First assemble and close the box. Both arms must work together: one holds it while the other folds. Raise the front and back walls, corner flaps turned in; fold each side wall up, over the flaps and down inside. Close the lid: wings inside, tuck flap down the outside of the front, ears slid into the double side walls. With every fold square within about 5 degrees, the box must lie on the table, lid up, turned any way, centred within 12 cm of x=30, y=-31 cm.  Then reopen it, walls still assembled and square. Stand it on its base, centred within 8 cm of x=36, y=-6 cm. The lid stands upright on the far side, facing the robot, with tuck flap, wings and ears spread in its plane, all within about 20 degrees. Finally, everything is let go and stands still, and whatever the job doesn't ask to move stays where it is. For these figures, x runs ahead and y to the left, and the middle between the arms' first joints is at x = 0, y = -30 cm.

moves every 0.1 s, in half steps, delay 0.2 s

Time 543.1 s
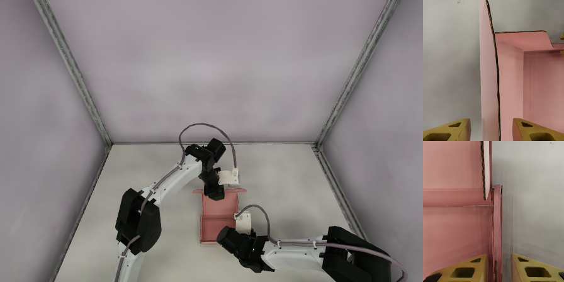C547 R524709334499569573600499502012 L508685358537593500503498400027

R500500500500500500495 L501498497500500500495
R500500500500500500495 L501498494
R500500500500500500495 L502496492
L501494490
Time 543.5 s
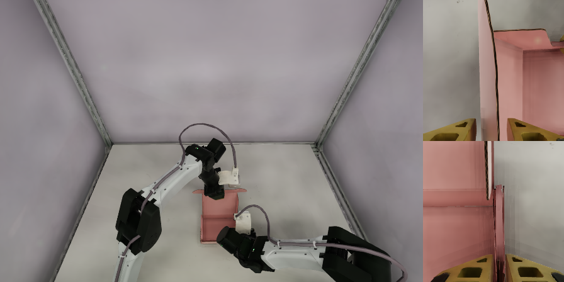C547 R524709334499568573600499502006 L508685358537593499503498400019

R500500500500500500507 L500490481
L498488475
L497482466
L497472462
L497462459505498497500
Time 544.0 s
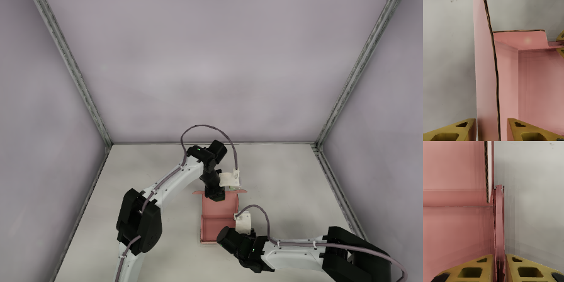C547 R524709334499568573600499502006 L508687356535593497502497400019

L498458461508498495500
L500462474509496492500
L500470478507496493500
L501476487509496492500
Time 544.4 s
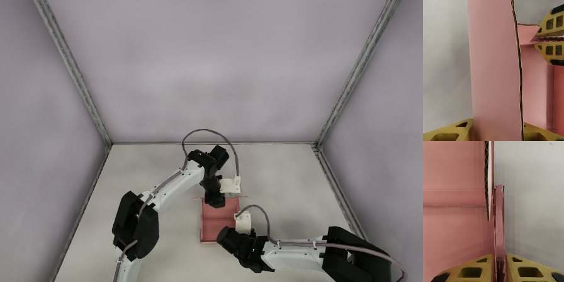C547 R524709334499568573600499502006 L508687349533594495501494400019

L503478486509496492500
L504476488509496492500
L505472490511496491500
L505472490511498491500
